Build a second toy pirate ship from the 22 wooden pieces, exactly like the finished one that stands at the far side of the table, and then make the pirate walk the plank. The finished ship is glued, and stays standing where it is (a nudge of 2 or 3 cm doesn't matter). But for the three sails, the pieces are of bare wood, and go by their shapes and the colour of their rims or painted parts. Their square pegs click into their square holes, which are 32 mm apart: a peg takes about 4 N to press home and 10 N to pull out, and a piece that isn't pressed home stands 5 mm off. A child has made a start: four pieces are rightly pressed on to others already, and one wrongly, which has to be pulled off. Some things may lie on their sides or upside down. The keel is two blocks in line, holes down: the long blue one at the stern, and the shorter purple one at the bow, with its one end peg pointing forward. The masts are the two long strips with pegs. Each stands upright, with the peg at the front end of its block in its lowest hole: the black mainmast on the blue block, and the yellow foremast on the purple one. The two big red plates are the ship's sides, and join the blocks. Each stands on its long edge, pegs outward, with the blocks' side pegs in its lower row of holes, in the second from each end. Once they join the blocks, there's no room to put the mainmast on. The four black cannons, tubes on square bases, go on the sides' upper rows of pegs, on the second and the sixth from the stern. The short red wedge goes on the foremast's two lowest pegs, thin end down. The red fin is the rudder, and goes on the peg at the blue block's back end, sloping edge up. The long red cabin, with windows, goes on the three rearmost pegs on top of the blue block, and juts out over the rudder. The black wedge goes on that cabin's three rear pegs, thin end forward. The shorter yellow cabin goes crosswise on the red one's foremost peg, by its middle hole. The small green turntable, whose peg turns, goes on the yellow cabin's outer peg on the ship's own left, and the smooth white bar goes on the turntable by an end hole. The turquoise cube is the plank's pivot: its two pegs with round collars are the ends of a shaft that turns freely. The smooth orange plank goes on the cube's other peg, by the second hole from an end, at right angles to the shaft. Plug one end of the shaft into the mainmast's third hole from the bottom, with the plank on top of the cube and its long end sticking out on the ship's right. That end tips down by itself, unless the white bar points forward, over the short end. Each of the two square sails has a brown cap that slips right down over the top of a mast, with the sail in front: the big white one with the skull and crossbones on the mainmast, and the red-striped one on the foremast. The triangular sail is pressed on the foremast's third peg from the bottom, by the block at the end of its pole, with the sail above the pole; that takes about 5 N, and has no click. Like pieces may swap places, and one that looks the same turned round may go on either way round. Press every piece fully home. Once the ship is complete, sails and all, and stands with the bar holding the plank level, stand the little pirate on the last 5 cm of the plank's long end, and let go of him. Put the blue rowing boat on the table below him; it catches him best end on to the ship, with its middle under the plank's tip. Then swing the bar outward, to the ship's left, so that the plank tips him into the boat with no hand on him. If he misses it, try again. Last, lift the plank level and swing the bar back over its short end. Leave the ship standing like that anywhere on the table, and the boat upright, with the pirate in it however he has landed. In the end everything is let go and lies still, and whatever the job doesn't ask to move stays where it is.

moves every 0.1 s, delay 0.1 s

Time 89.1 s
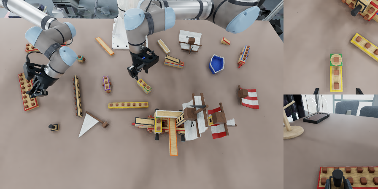C565 R362665323426554460453500588031 L506658350514598484424500435068

R495500498
R494500498
R494500497
R494500497
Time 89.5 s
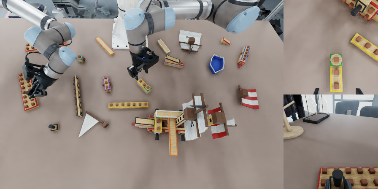C565 R362665322426554460453500588031 L506658350514598484424500435068

R494500497
R494500498
R495500498
R495500498
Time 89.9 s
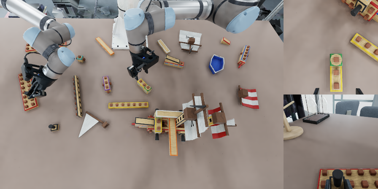C565 R361665322426554460453500588031 L506658350514598484424500435068

R495500498
R494500498
R494500498
R494500498
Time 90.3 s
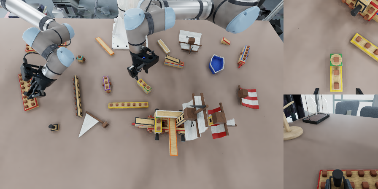C565 R360665321426554460453500588031 L506658350514598484424500435068

R494500498
R494500498499501501490
R494500498
R494500498
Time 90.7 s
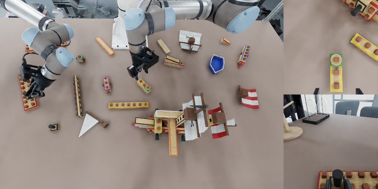C565 R359666321426554460453500588031 L506658350514598484424500435068

R495500497
R495500497
R495500497
R495500497
